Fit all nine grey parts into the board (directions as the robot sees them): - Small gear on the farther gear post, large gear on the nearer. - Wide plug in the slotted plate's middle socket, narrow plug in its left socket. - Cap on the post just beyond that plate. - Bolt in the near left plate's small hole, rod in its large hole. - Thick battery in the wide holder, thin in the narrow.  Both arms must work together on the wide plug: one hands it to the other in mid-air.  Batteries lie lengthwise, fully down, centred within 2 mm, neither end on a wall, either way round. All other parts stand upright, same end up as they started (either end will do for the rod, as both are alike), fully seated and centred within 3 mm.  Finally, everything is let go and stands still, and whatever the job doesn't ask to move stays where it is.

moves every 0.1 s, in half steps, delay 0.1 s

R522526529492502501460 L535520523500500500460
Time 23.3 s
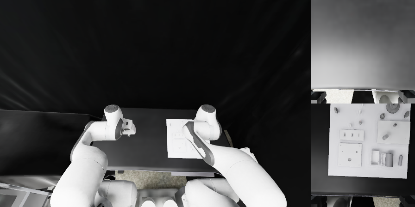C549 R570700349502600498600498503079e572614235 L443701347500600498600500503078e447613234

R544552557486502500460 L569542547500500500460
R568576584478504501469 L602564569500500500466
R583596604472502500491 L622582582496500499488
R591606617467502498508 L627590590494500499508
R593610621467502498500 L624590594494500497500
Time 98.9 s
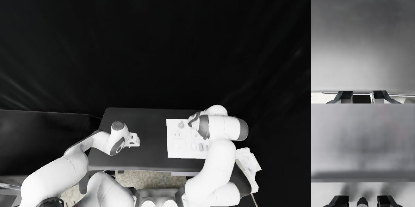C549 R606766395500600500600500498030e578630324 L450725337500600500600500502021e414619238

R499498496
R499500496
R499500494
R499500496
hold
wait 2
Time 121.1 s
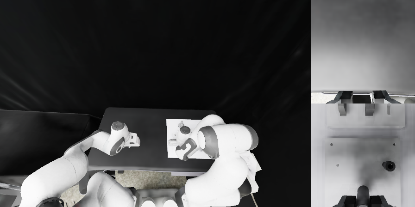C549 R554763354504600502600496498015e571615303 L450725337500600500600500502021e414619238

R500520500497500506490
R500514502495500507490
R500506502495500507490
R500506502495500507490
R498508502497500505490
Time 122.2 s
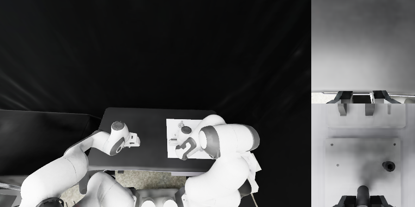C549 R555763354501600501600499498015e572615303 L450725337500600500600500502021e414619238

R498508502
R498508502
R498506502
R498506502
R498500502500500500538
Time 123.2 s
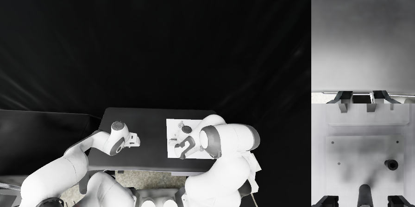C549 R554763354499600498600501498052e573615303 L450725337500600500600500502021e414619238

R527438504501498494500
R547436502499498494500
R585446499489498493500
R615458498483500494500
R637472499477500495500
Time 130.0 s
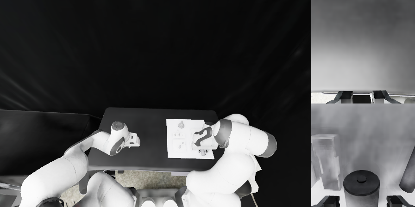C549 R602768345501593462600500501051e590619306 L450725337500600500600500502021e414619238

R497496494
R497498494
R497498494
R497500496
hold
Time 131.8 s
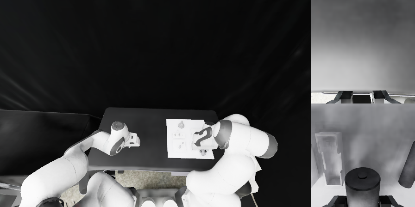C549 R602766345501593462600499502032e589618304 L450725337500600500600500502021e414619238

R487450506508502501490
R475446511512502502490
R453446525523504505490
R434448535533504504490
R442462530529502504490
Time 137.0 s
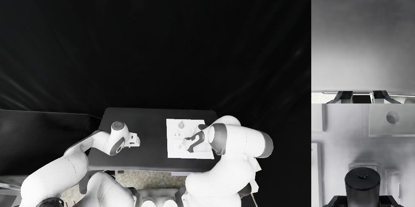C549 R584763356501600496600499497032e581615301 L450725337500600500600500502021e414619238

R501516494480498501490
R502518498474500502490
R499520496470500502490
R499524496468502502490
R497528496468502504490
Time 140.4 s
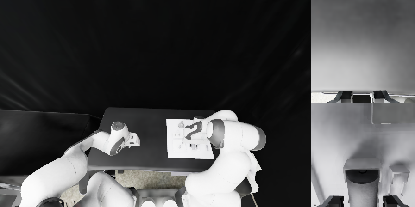C549 R584764355498592460600500497042e583619309 L450725337500600500600500502021e414619238

R594452497504506497500
R621466496502508498500
R632476494502508498500
R621486496
R605494498499502496500
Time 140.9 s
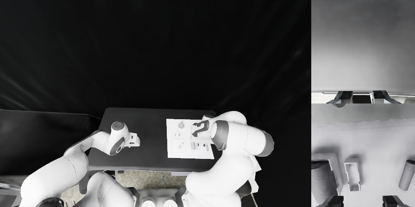C549 R601759354496592460600501492042e586618305 L450725337500600500600500502021e414619238

R583512501
R567528505
R547526508
R532516510
R522506511503496495500
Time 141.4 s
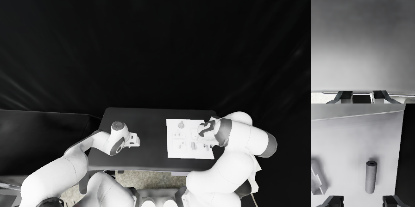C549 R613762353494591458599502490042e591620307 L450725337500600500600500502021e414619238

R518496512503496494500
R517490510505496493500
R517490508505496493500
R515490506505498495500
R510492503
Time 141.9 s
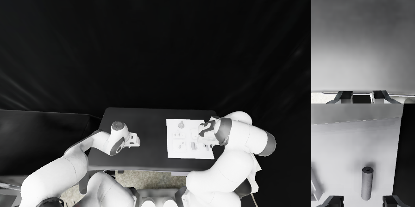C549 R614763354495591458600501491042e592621309 L450725337500600500600500502021e414619238

R504492499
R500492498
R496492499
R496494499
R495496497
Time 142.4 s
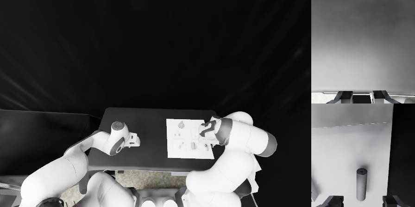C549 R616763355496592460600500492042e593621308 L450725337500600500600500502021e414619238

R493498495
R493500495
R493500495
R497500496
hold
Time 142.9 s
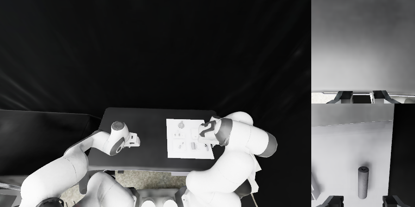C549 R615762354496591460600500491042e592621308 L450725337500600500600500502021e414619238

hold
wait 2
R502512500500502500488
R502524500500504500488
R502532498500506500500
R502536498498506500505
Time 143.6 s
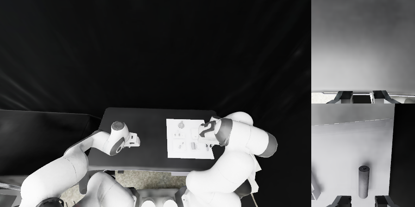C549 R615763354497592460600500490027e592621308 L450725337500600500600500502021e414619238

R504538499
R504538501
R506536503
R506536503498504500500
R509530505
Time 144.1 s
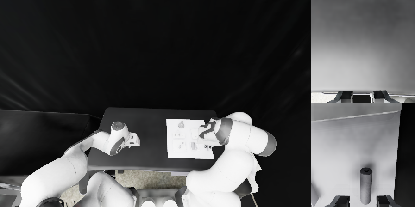C549 R614766353496592460599499488029e593622309 L450725337500600500600500502021e414619238

R509526505
R511522507
R511520507
R511520507
R509520507
R509518507
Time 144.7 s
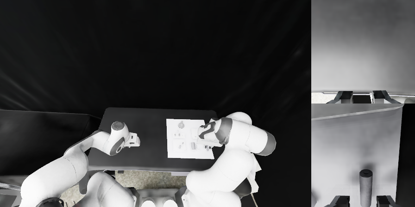C549 R614767353495592460599499487029e594623310 L450725337500600500600500502021e414619238

R507516507
R503510508
R501504504
R498498502
R496494501
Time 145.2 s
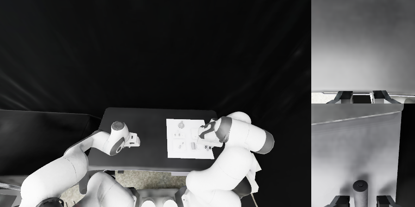C549 R616770354495591459599500486029e595625313 L450725337500600500600500502021e414619238

R496492499
R496492499
R498492498
R500492498
R499492496
R499492496
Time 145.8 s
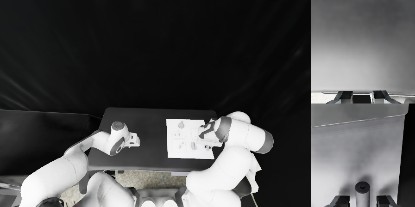C549 R615770354495591459599499487029e595625313 L450725337500600500600500502021e414619238

R499494496
R499494496
R497496496
R497498494
R497498494
R497498496
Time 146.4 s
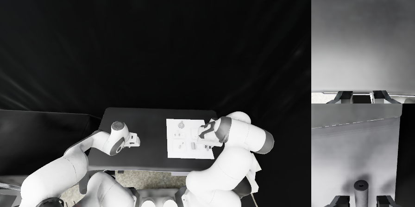C549 R615769354495591460599499487029e595624312 L450725337500600500600500502021e414619238

hold
hold
hold
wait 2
R500502500500500500472
R500502500500500500472
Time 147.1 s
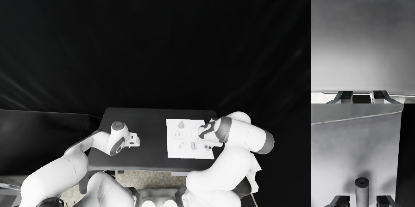C549 R615769354495591459599499487021e595624312 L450725337500600500600500502021e414619238

R500502500500500500487
R500502500500500500488
R500502500500500500488
R500502500500500500488
R500490500
R500480500
R498468500
R498458500
R488446500498498502490
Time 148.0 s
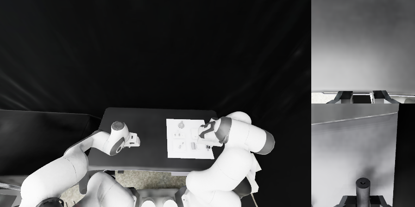C549 R615767354496591459599499487013e594623311 L450725337500600500600500502021e414619238

R478438499496496503490
R447442499486494504490
R421448499478490505490
R421464501481492507490
R420484505480492505490
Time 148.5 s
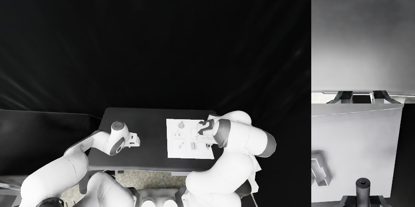C549 R610757352498587451600498492013e589619307 L450725337500600500600500502021e414619238

R424498508478494505490
R447506509484498504490
R455516512486500504490
R461526513486500504490
R468540515488502504490
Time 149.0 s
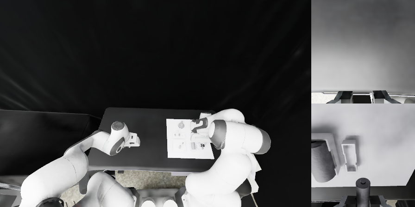C549 R599755351501582442600498499013e585619307 L450725337500600500600500502021e414619238

R470548516490502503490
R478544517492504503490
R486544518494504503490
R491540519
R493536519
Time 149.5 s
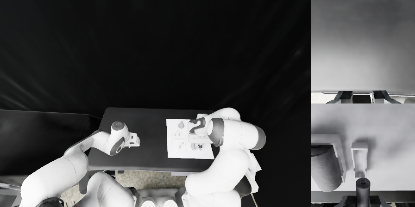C549 R595759351501579438600499500013e585622312 L450725337500600500600500502021e414619238

R495534521
R495536523
R495532521
R495532521
R495530521
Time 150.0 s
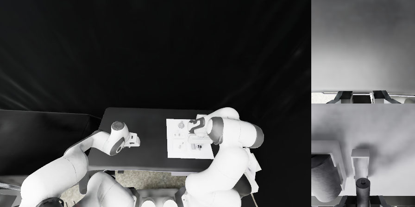C549 R595762351500578437600499500013e586623315 L450725337500600500600500502021e414619238

R495528523
R495526525
R497524525
R497524523
R496522519
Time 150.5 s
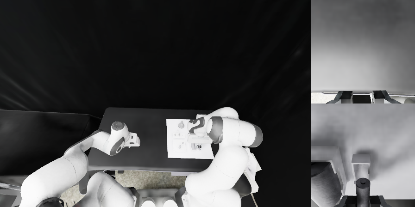C549 R595763352500578437600500499013e587624316 L450725337500600500600500502021e414619238

R496522517
R496520517
R496520517
R496520515
R495516511
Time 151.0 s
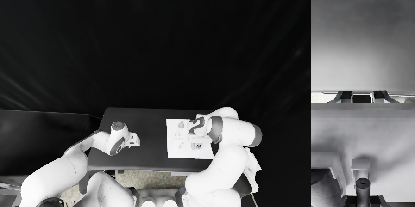C549 R595764354500578438600499499013e587625317 L450725337500600500600500502021e414619238

R497510506
hold
hold
R502494498
R502492498
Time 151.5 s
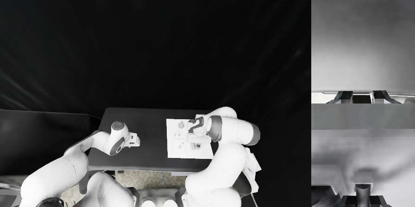C549 R594767355499578438600500498013e588627319 L450725337500600500600500502021e414619238

R502494498
R502494498
R502494498
R502494498
R502494498
R502494498
R501494496
R501494496
R501494496
R499494496
R499496496
R499500496
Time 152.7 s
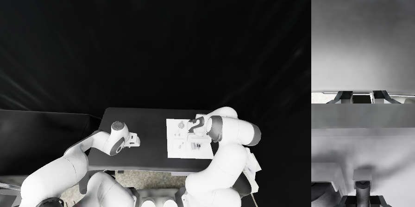C549 R595766355499579438600499498013e588627318 L450725337500600500600500502021e414619238

R499502496
R499504496
hold
hold
hold
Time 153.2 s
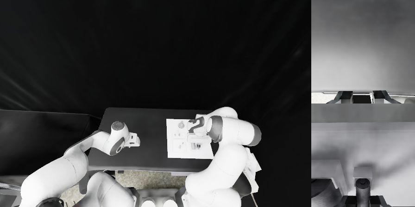C549 R594765355499578438600499498013e587626318 L450725337500600500600500502021e414619238

hold
R501504506
R501504510502500500490
R502504512
R500504516
R500508516514500500490
R500510514524500501490
R501512508532500500490
R501510508536500499490
R501506508536498499490
R501504506532498500490
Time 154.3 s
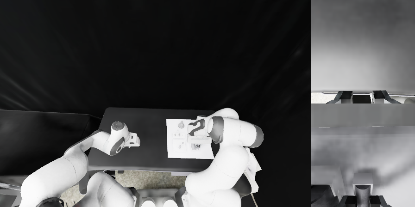C549 R594768355499586449600500497013e587624316 L450725337500600500600500502021e414619238

R501502504524498499490
R501502504514498500490
R501502504508498501490
R501502504
R501502504
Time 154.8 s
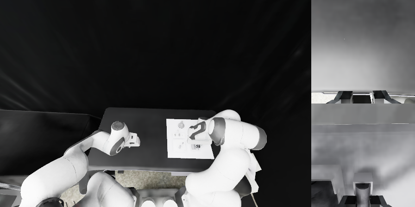C549 R594768355499591458600499497013e587622312 L450725337500600500600500502021e414619238

R501502504
R501502504
R501502504
R501502504
R503502504
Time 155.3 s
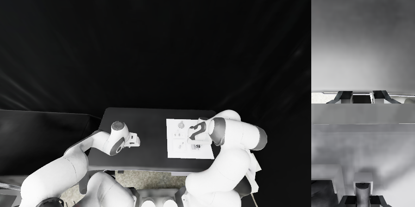C549 R594768355499591459600500498013e587622312 L450725337500600500600500502021e414619238

R503502504
R501502504
R500500502500500500514
R500496500500500500505
R500484500500500500505
R494474501
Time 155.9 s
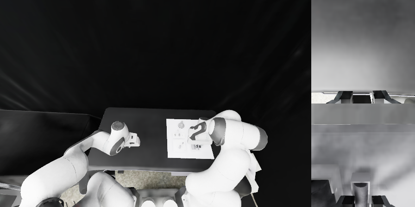C549 R595768355500592460600500498018e587622312 L450725337500600500600500502021e414619238

R496464499
R495454495
R495442493
R493432491
R483410494500504502500
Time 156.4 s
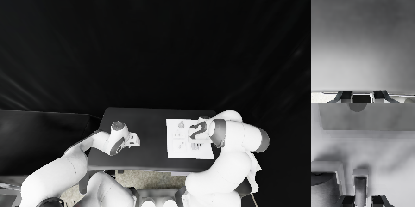C549 R595763356501592461600499500018e585619308 L450725337500600500600500502021e414619238

R475392497505504503500
R460376501512504502500
R446364505518502502500
R432362507526502500500
R422364509531502502500
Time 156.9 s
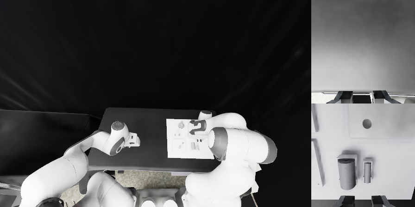C549 R591745360501595470600499499018e578612293 L450725337500600500600500502021e414619238

R418368509533502502500
R417372509533502502500
R417376511533502502500
R417378511535502503500
R438414502523502505500
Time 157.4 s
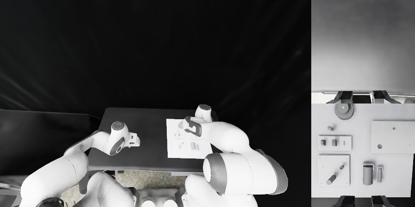C549 R578722366502600492600498500018e567607270 L450725337500600500600500502021e414619238

R457450494513504504500
R474482489503506506500
R480500489497506506500
R481504493497506506500
R481502495497506506500
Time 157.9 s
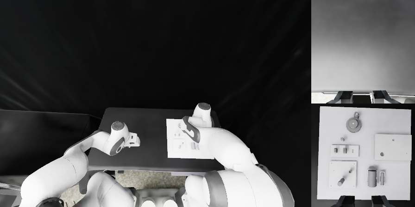C549 R574713366503600501600497500018e563608259 L450725337500600500600500502021e414619238

R483500496497504505500
R488498498
R494498499
hold
R500496502
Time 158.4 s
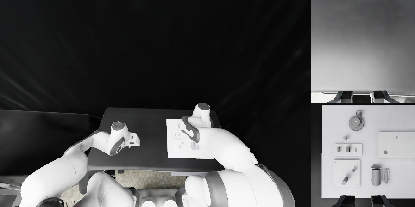C549 R572714365501600500600499498018e563608259 L450725337500600500600500502021e414619238

R501496504
R501496504
R503498504
hold
hold
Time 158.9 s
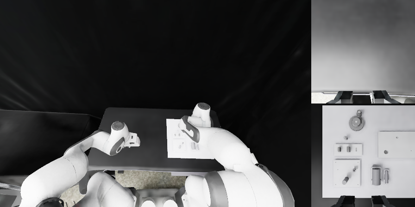C549 R572713365501600500600499498018e563608259 L450725337500600500600500502021e414619238

hold
hold
hold
hold
hold
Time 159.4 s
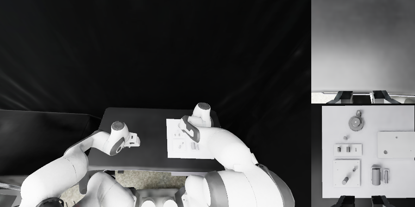C549 R572713365501600500600499498018e564608259 L450725337500600500600500502021e414619238

hold
hold
hold
hold
hold
